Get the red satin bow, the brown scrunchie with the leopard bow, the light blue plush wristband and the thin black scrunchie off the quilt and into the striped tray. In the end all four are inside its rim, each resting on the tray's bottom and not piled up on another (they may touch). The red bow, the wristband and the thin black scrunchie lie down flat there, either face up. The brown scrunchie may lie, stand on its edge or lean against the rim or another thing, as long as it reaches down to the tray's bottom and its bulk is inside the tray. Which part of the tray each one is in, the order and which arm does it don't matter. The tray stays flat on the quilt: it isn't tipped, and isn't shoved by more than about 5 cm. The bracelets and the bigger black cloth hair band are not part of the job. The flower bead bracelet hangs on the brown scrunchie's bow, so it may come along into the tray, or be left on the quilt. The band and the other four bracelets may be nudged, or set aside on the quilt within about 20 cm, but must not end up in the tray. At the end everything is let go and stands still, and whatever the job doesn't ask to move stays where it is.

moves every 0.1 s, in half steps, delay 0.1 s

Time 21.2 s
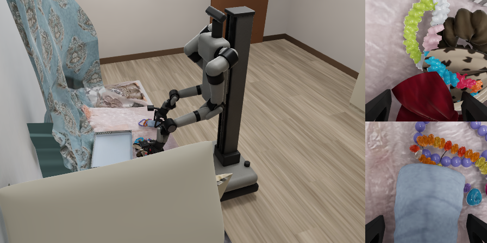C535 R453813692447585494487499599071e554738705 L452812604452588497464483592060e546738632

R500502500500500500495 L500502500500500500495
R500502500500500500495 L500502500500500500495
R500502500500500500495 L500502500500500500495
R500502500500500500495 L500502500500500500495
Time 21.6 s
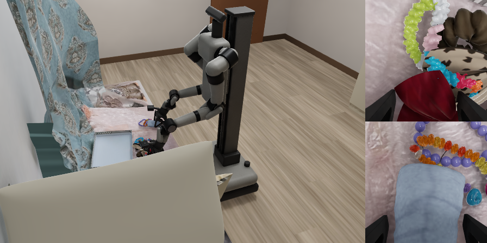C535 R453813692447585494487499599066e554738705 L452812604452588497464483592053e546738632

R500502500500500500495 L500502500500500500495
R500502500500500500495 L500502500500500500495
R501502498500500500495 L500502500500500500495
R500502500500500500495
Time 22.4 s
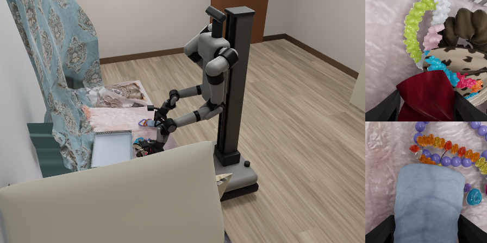C535 R453813692447585494487499599054e554738705 L452812604452588497464483592047e546738632

R500502500500500500495
R500502500500500500495
R500502500500500500495
R500502500500500500495
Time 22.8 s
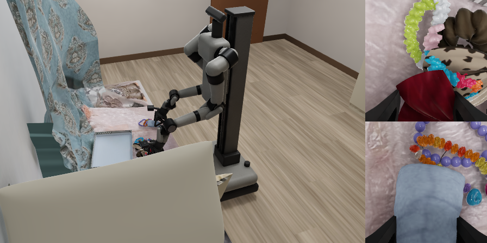C535 R453813692447585494487499599047e554738705 L452812604452588497464483592047e546738632

R500502500500500500495
R500502500500500500495
R500502500500500500495
R500502500500500500495
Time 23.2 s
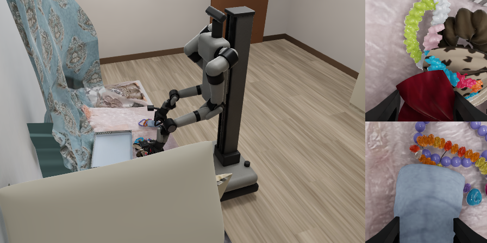C535 R453813692447585494487499599042e554738705 L452812604452588497464483592047e546738632

R500502500500500500495
R500502500500500500495
R500502500500500500495
R500502500500500500509
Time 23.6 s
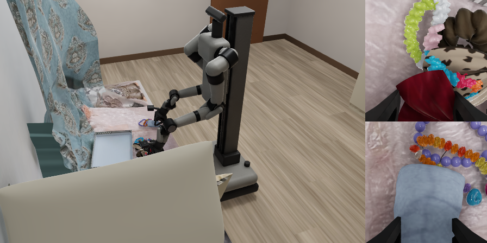C535 R453813692447585494487499599041e554737705 L452812604452588497464483592047e546738632

R498482499 L500480500
R497462497 L498460499
R477428492499500504500 L496424499492506505500
R465410485499500508500 L497404501484512509500
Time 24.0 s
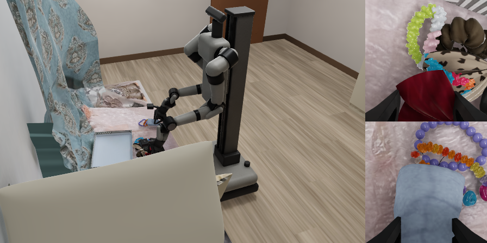C535 R452806691447584493487501599041e554738704 L451804603450587496466484593047e548739632

R472440494500500506500 L503440499489508507500
R487478500 L512494496
R504504506 L515516501
R506506506 L509510499
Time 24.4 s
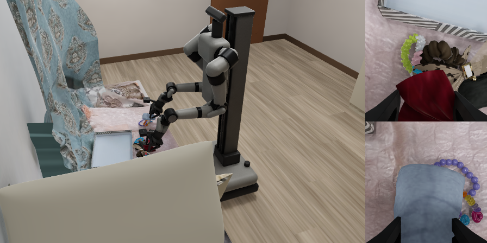C535 R446797689443582492487501599041e552738704 L450795604446584495470487595047e551739631

R506504506 L505506498
R507504505 L505506498
R503504503 L505506498
R501504503 L504506499
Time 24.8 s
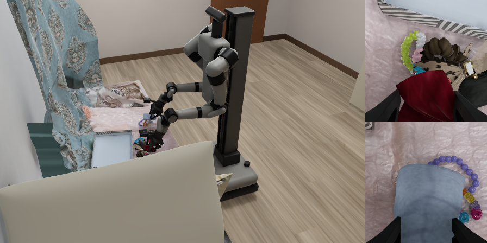C535 R447798689444582492487501599041e552738705 L450795604446584495470487595047e551739631

L503504499
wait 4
R476496485501494503500 L482496498497508503500
R450490469501488504500 L462492495496514505500
R434484459501484504500 L450486492495518509500
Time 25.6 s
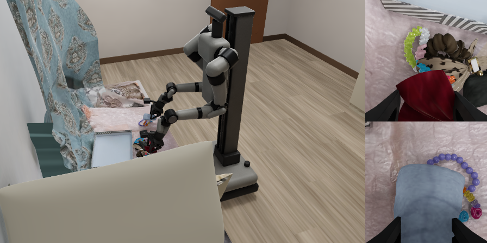C535 R444798688444583492484499599041e549738705 L450797602448586495473489596047e550739628

R427478456498484506500 L436474494495522513500
R432484458499484504500 L442478496496522511500
R437488458499484504500 L447484494495520509500
R435486455499484504500 L446482497497520509500
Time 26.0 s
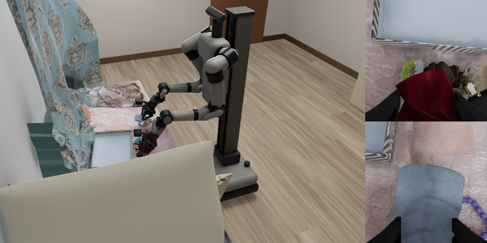C535 R431795680443581485474500597041e536740706 L440794601443582499486491599047e545737620

R436486453499486504500 L444480497497522509500
R437484452499486504500 L444480495495522509500
R437486450499490504500 L444480495494522511500
R438486448499494504500 L446480497496520511500
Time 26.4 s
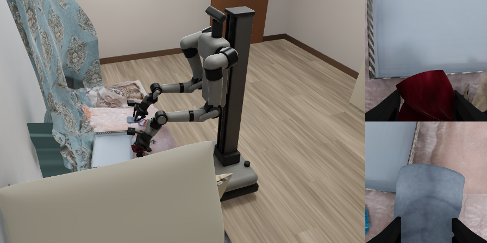C535 R419793673444581481467499594041e524739704 L430791600439579505500494600047e539733613

R438486443499496504500 L448480496497520509500
R436484441498496506500 L445480499497522509500
R436482443498498506500 L444478497497522509500
R439484444 L446478497497522509500
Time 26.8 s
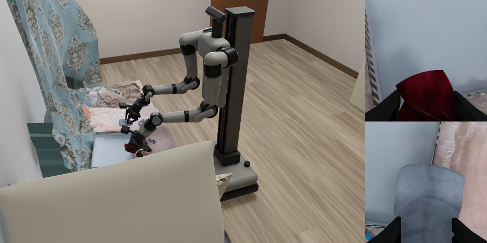C535 R408792663444580479465499593041e512735698 L421789598437577511514497599046e533729608

R440484442 L448478498495522509500
R438482443498500506500 L447480500495522509500
R443482447498498506500 L451480501497520508500
R461486462 L464482506500514506500
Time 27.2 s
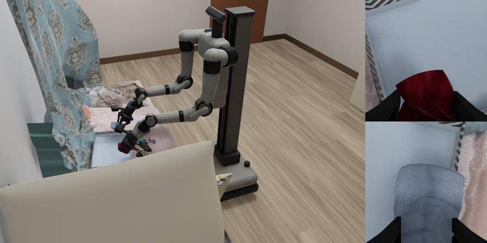C535 R398790653443579478464500593041e502730691 L412787596436575516527502596046e526723604

R469490469 L468482507500512506500
R470492472 L469488508500512506500
R474496471499500504500 L472490507500510506500
R472488473 L473484509500510506500
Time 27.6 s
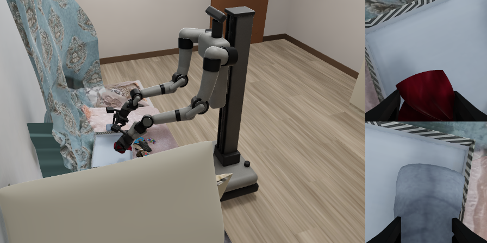C535 R393790648442578478464500593041e495726687 L408786596435573520533504594046e521720603

R478490477 L476484506501508504500
R483492481 L481488506501508504500
R485492484 L481490506501506504500
R485494484 L483492507501506503500
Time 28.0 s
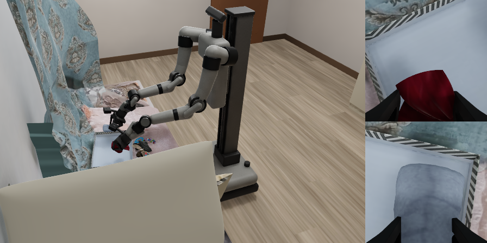C535 R390789645442578477464500593041e491722684 L405785596435573521536505593046e518717603

R485494484 L482490508501506503500
R487494483 L482486508501508504500
R490492488 L486488510501506504500
R495494492 L491492507
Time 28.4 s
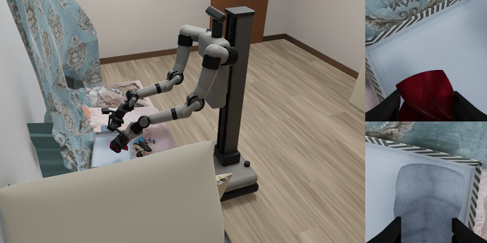C535 R388788644441578477464500593041e489720683 L403784596435572522538506592046e516716603

R498498495 L495496509
R498500495 L495496509
R498498495 L494494506
R498498495 L494494506
R498498493 L495496507
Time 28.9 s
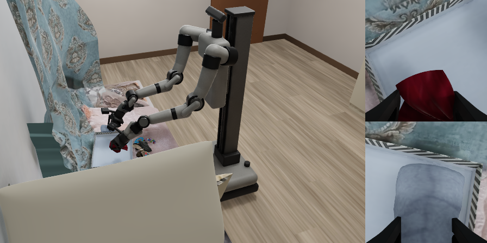C535 R388788644441578477464500593041e489719682 L403784596434572523539506592046e516716603

R498498495 L497498503
hold
hold
hold
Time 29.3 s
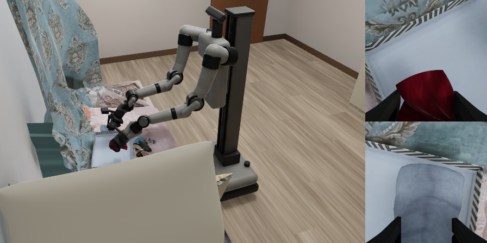C535 R387788643441577477464500593041e489720682 L403783597434572524539506592046e516716603

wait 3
R500516500e502518501 L500516500e500516500
R500530500e502532501 L500530500e500530500
R502542501e502542501 L502542501e500542500
R502544501e502544501 L502546501e502544501
R500544500e502544501 L502546501e500544500
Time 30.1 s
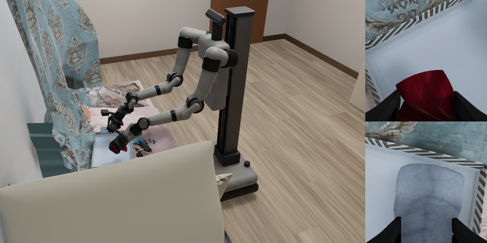C535 R387793643441577477464500593041e488724682 L402788597434571523539506592046e515720603

R499544502e502546501 L502546501e500544500
R499544502e502546501 L503548503e502546501
R502544501e502546501 L502548501e502546501
R503532499e502534501 L502534501e500532500
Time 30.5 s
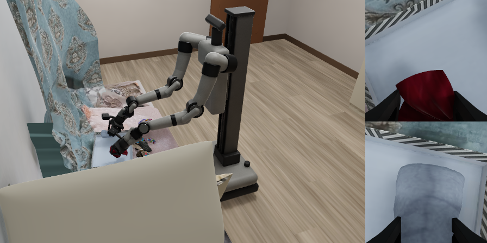C535 R387800643441577478464499593041e488730682 L402795596434571523539506592046e515727603

R503522499e502520501 L502522501e500520500
R500512500e499512502 L501512503e500512500
R500510500e501512503 L501510503e500512500
R502510501e502512501 L502510501e500512500
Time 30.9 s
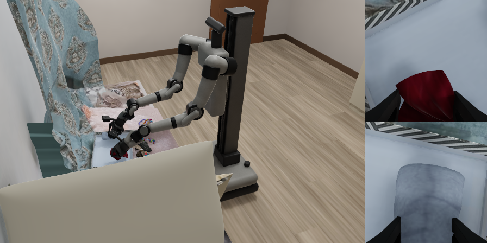C535 R387802643441577478464499593041e489733682 L402797596434571523539506592046e515730604

R502510501e502512501 L502510501e501510498
R500508500e501514503 L499508502e501510498
R503510499e501512503 L502510501e501510498
R502510501e501512503 L502510501e503510499
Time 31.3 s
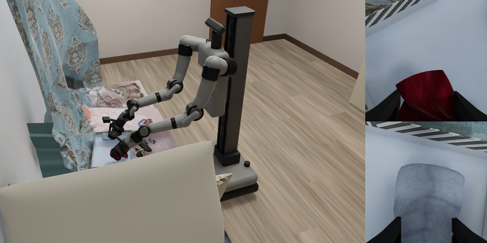C535 R387804643441577478464499593041e488734682 L402798596434571524539506592046e515731604

R500508500e502512501 L502510501e503510499
R502510501e502512501 L503512499e503512499
R502508501e501512503 L502510501e503510499
R501508498e501512503 L502508501e503510499
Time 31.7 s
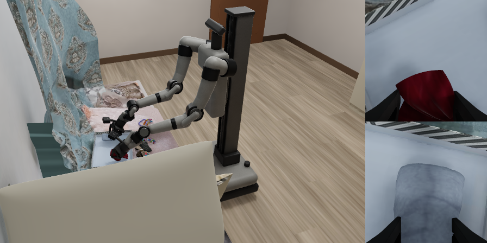C535 R387805643441577478464499593041e489735682 L402799596434571523539506592046e515732604

R500508500e502512501 L502512501e503510499
R502508501e502512501 L502510501e503510499
R503508499e501512503 L502508501e503510499
R502510501e501512503 L502512501e503510499
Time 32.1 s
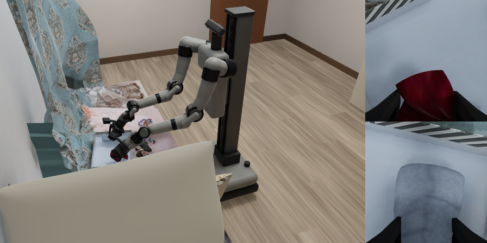C535 R387806643440577478464499593041e488736682 L402800597434571523539506592046e515733604

R500506500e502508501 L502506501e503508499
R502504501e502508501 L502504501e503506499
R503504499e501508503 L502504501e503506497
R503504499e501508503 L503504499e501506496
R502504501e501508503 L502504501e501506496
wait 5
R500508500 L500508500
R498514499 L500512500
R500518500 L500514500503500499500
R497514501 L499514502
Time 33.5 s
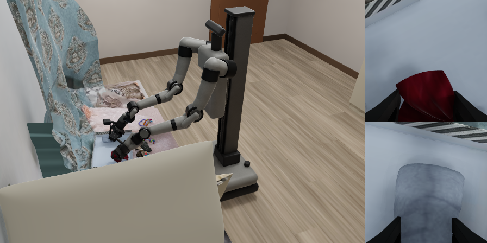C535 R388808643441578478464499593041e488736682 L403803597435572524539505592046e515733604

R496510501497500501500 L497512501
R496508499 L497512503
R498506499498500499522 L498508499500500500517
R499504497500500500522 L500504500500500500517
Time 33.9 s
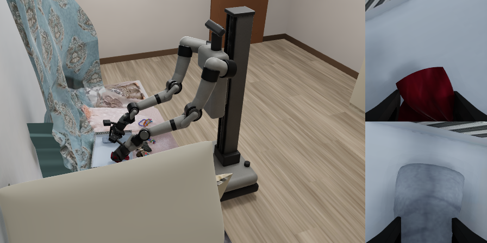C535 R387810644441577477464500593048e487735682 L403804597435572525539504592051e513732605

R499502497500500500514 L498502499499500502511
hold
hold
hold
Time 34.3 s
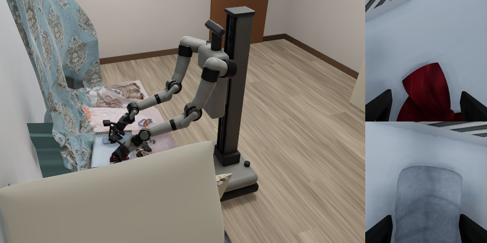C535 R387810644441577477464500593060e486735682 L402804597434571525539504592061e513732605

hold
hold
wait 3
R511474504 L514488497
R523448506 L526474492
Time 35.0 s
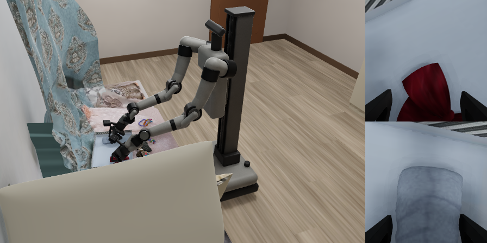C535 R387808644441577478464499593060e489737682 L402803597434571524539505592061e515733604

R538438505 L533472484
R557464512 L541490481
R567476516 L539494486
R566480500501494496528 L544486484
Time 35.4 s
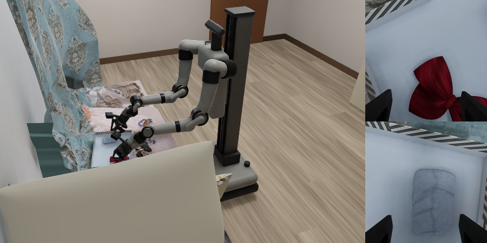C535 R395795644440577477464500593060e498745685 L408797593433570523538506592061e524737599

R567480484503488497528 L550476480
R557490482502490494517 L548484479
R554498481505480493500 L553494472
R553502477507470492500 L557490465
